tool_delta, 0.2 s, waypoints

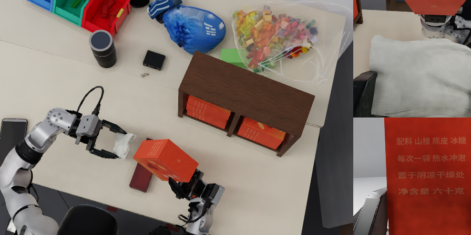R 5 1152 216, -45 -82 35, 46 13 88, 49. L -135 1187 287, 92 22 -32, -31 -8 -95, 55. Camera 1392, 0 96 29, 100 0 0

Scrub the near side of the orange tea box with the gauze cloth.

R495498503501499500457 L540503490496518496459
